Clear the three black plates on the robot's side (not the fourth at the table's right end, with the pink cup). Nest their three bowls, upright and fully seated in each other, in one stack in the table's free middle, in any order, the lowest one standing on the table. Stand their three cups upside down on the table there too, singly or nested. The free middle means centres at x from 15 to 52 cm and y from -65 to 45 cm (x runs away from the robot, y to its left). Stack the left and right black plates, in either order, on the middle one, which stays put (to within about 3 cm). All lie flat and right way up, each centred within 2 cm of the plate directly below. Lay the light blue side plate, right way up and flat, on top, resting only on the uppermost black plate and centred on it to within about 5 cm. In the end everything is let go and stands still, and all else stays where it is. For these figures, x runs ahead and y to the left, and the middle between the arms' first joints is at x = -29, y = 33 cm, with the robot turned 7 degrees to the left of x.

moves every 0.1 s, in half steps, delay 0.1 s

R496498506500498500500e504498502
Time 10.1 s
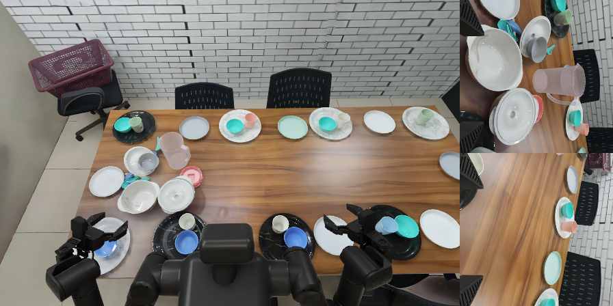C557 R605749344469557576592498539108e591764246 L379754337527558577594499467108e397758230

R483496521500490496500e519492509
R464494540500480494500e537482520
R445494555497472490500e556472531
R428498563493466486500e569458540
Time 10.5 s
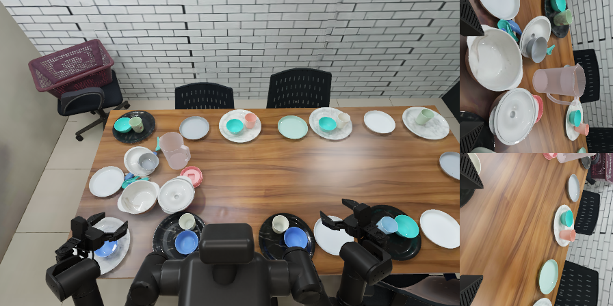C557 R598748351462559571586494550108e598760250 L379754337527558577594499467108e397758230

R410508562491460485500e577446549
R399520554487458485500e577436553
R394536541481456481500e578424561
R397552522477458479500e572414566
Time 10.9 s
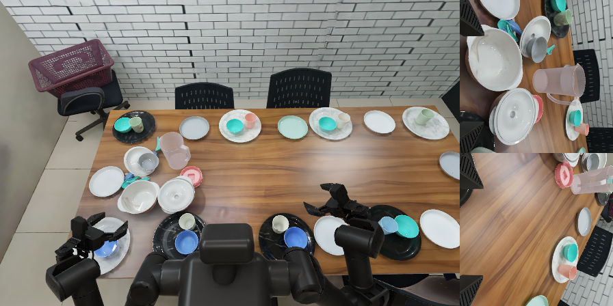C557 R578751362451570553567491574108e612748260 L379754337527558577594499467108e397758230

R406568504475462478500e562408566
R423580485472466476500e552404565
R444586467468470474500e542402564
R469586456468476474500e530404560
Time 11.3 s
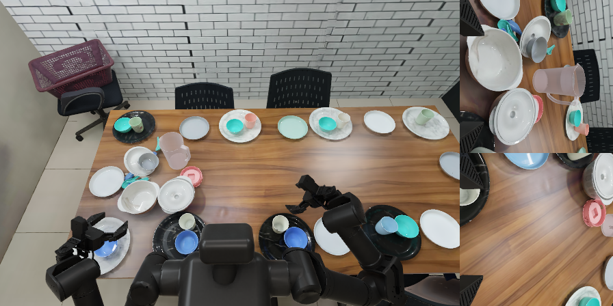C557 R561767360454585525545498589108e624729273 L379754337527558577594499467108e397758230

R491580450470482474500e519410553
R505570450474488476500e511420545
R515556457479492477500e504434538
R518542465483494483500e502452528
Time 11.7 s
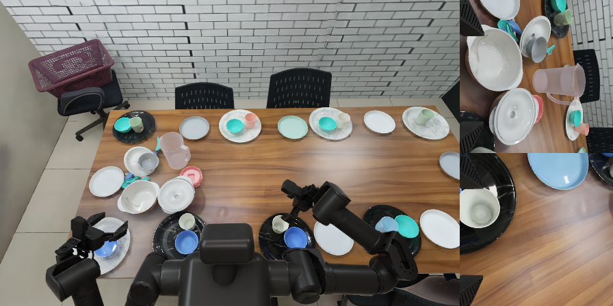C557 R560781350468595505537508593108e627714282 L379754337527558577594499467108e397758230

R513522481491498491500e501470514
R506508494e500488504
R502502498
hold
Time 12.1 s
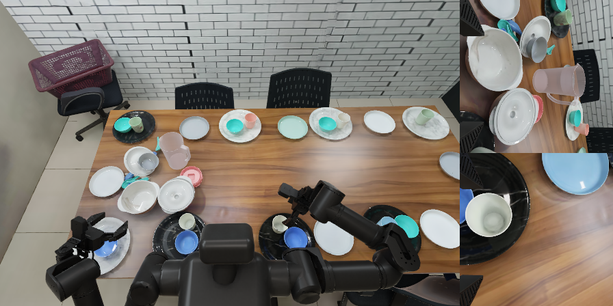C557 R562784348472596501536510593108e627709285 L379754337527558577594499467108e397758230

hold
hold
R502506502500500500460
R502512504500500500460
R500514504498500500460
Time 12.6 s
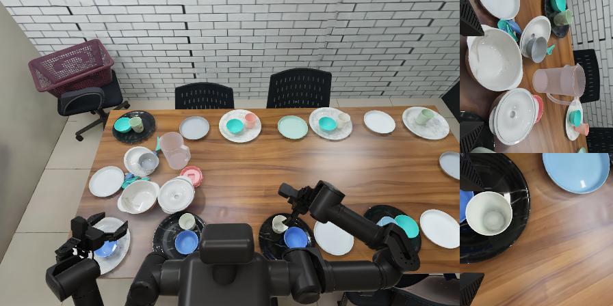C557 R562784348472596501536509593088e627708285 L379754337527558577594499467108e397758230

R502516504498500500460
R504514504500500500460
R500516502500500500468
R498516502500500500481
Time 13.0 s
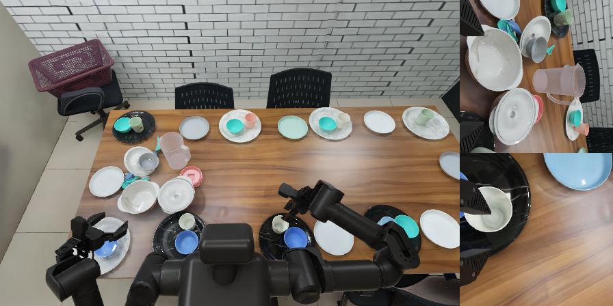C557 R562787349472596501536509593037e627707286 L379754337527558577594499467108e397758230

R504514504498500498493
R500518500
R498520500
R496522496
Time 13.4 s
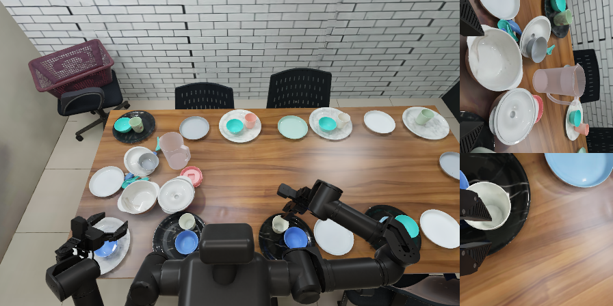C557 R562790350472596501536510593030e627704288 L379754337527558577594499467108e397758230

R498522498e498492506
R496524498e498492508
R494524498
R498520498
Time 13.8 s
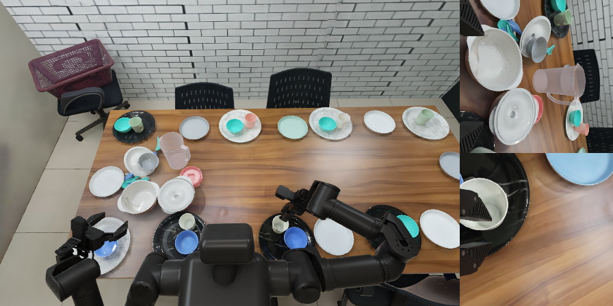C557 R561795350473596501536510593030e626702290 L379754337527558577594499467108e397758230

R498514498
R500508498500500500469
R500504498500500500469
R500502498500500500479e500492500
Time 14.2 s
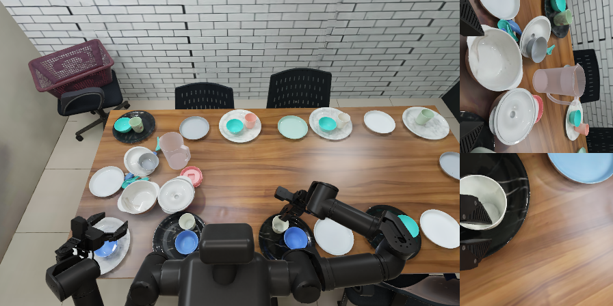C557 R560796350473596501536510593006e626701291 L379754337527558577594499467108e397758230

R500502498500500500495
R500500498500500500495
R500502498498500500495
R500492498
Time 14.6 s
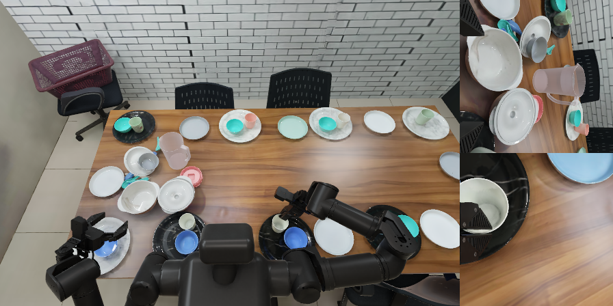C557 R560796350472596501536510593006e626701291 L379754337527558577594499467108e397758230

R502480500
R498472502
R496470506
R496470504
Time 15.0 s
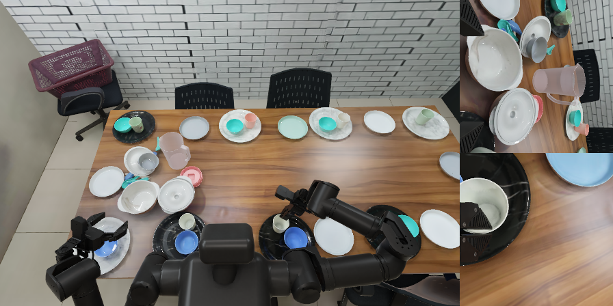C557 R561792349473596499536511593006e626700290 L379754337527558577594499467108e397758230

R498472504
R496472504
R496470504
R496470504
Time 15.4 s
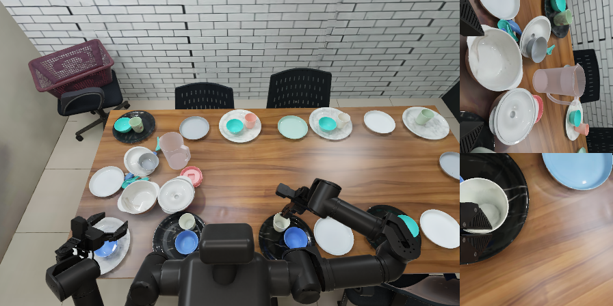C557 R561787349473596499536511593006e626701289 L379754337527558577594499467108e397758230

R498470504
R498470504
R496472506
R498472504
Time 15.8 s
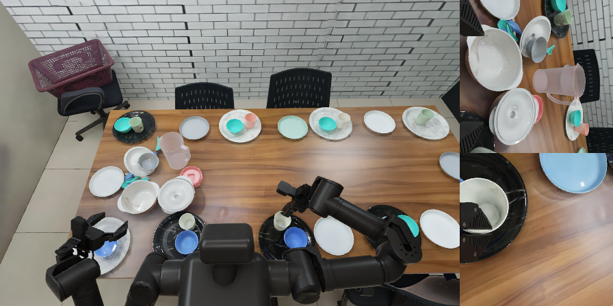C557 R561782349472596500536511593006e626700289 L379754337527558577594499467108e397758230

R498470502
R498480504
R498492504
hold
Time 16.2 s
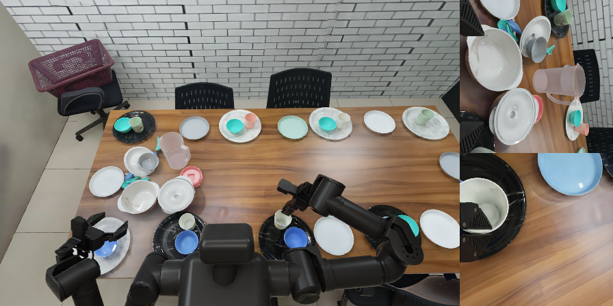C557 R561779349473596500536511593006e626700289 L379754337527558577594499467108e397758230

hold
hold
hold
hold
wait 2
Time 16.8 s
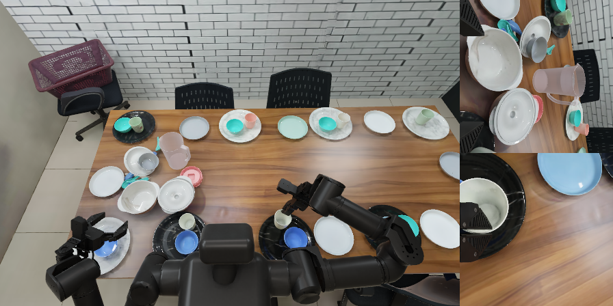C557 R561778350473596500536510593006e626700289 L379754337527558577594499467108e397758230

R494500496498502506495e502512494
R481504491489510519495e503528488
R459504484478520535495e503542484
R439496486469530554495e503562480
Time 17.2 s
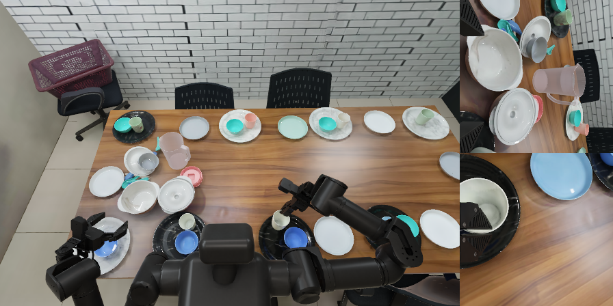C557 R555779347459591495540523589005e627706287 L379754337527558577594499467108e397758230

R420480497464534570495e499586478
R401454516461536585495e491600483
R400426540462538595495e479608491
R412404564462536602495e468614498
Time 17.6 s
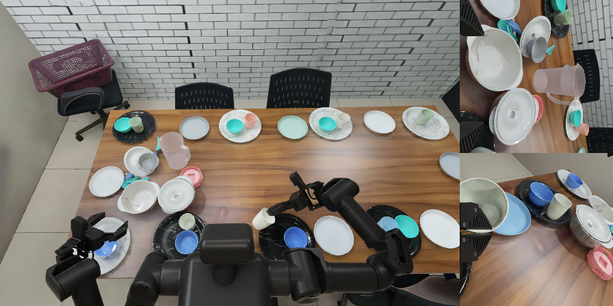C557 R536769349414549490531568566005e624723284 L379754337527558577594499467108e397758230

R435394586462534604495e457612511
R460396605464532602495e445606521
R483410613466530596495e438598530
R499432612467526586495e436584534
